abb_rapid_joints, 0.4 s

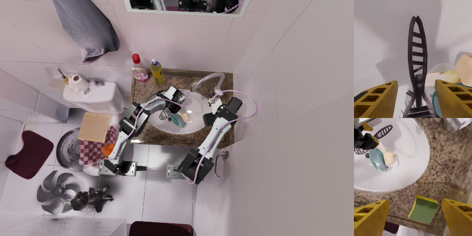R joints -32 89 72 -61 -14 -48, 289 -323 292, 29 10 -95, 30 -95 -1, 73. L joints -33 141 92 -22 5 14, 418 -104 75, 22 -26 -94, -74 -67 1, 52. Camera 15 -142 1248, 26 1 -97, 6 -100 0
T_ROB_R: MoveAbsJ [-32.0,89.4,71.9,-60.9,-14.2,-48.2], vmax, fine, tool0;
T_ROB_R: g_MoveTo 72.7;
T_ROB_L: MoveAbsJ [-33.4,140.6,92.4,-22.4,5.5,13.5], vmax, fine, tool0;
T_ROB_L: g_MoveTo 52.1;

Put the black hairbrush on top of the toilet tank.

T_ROB_R: MoveAbsJ [-32.0,89.4,71.9,-60.9,-14.2,-48.0], vmax, fine, tool0;
T_ROB_R: g_MoveTo 72.0;
T_ROB_L: MoveAbsJ [-33.8,143.2,93.9,-20.9,5.1,12.6], vmax, fine, tool0;
T_ROB_L: g_MoveTo 51.5;
